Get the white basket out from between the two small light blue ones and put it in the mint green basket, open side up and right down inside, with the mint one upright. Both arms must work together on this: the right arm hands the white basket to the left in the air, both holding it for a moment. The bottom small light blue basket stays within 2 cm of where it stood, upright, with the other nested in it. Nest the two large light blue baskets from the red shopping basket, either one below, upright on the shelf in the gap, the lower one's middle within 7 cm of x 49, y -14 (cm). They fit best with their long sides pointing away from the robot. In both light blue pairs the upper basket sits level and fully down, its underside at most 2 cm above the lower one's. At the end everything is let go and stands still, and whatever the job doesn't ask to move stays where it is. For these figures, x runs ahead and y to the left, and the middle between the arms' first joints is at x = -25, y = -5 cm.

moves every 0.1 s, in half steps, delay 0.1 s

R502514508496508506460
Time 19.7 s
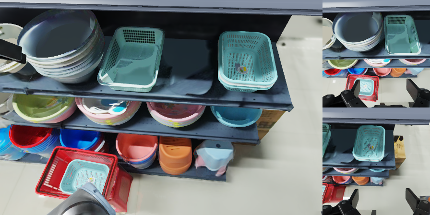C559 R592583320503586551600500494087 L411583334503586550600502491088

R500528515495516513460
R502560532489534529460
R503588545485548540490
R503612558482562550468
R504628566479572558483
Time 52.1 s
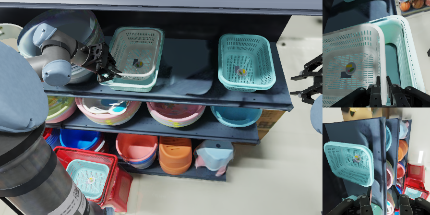C559 R593627343473585546485543411041 L450667393554582519489529405015

L491504500501500511490
L496502500502500508490
hold
hold
hold
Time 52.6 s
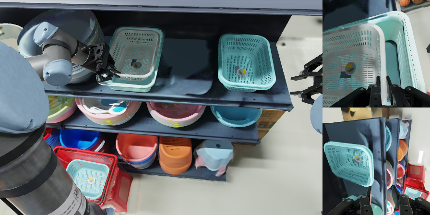C559 R593627343473585546485543411041 L449667394550584519488529405015

hold
hold
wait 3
L501498502500500500514
L500496504500500500514
L492482502508500498514
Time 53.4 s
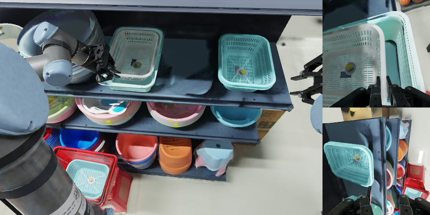C559 R593627343473585546485543411041 L449667393550584520487529405015

L487470500517500499514
L482436495532500498513
L481406491545500497500
L471400461543492498500
L461402430539484498500
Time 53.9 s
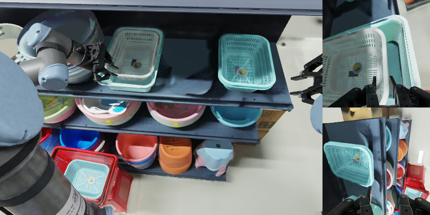C559 R593627343473585546485543411041 L447660393551581529488540409029

L444436385520472500500
L432468349503464501500
L423498324489456501500
L419520311478452501500
L415552312474448501500
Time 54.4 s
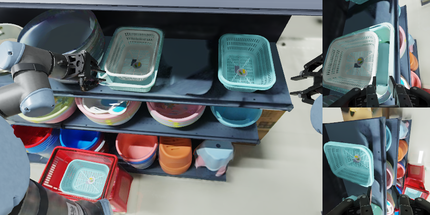C559 R593627343473585546485543411041 L438651376545578543501548413029

L414580319470446501500
L416618347470446501500
L419648372470446501500
L426676407471450500500
L431692433474454501500
